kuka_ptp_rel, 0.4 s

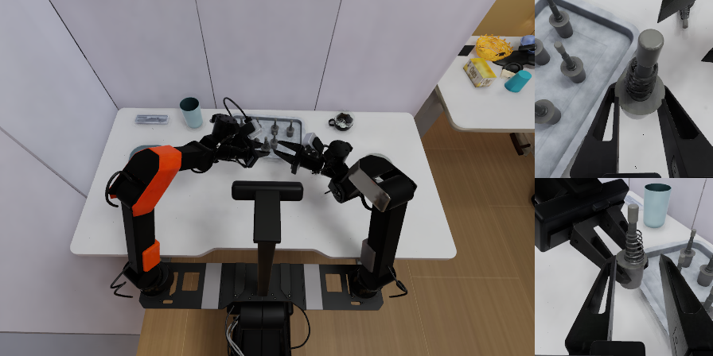R joints 25 110 -32 -81 40 -3, 348 -51 165, 43 90 0, 90 -43 0, 32. L joints -37 109 -69 -10 -24 18, 362 -12 131, 36 -78 -52, -91 -42 0, 25. Camera -163 -8 873, 49 -1 -87, 1 -100 2

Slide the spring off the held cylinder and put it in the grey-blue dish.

R: PTP_REL {A1 0.81, A2 1.21, A3 -0.69, A4 -0.32, A5 -0.87, A6 -0.03}
L: PTP_REL {A1 0.00, A2 0.05, A3 0.09, A4 -0.17, A5 0.00, A6 0.00}
L: GRIP(13.7)
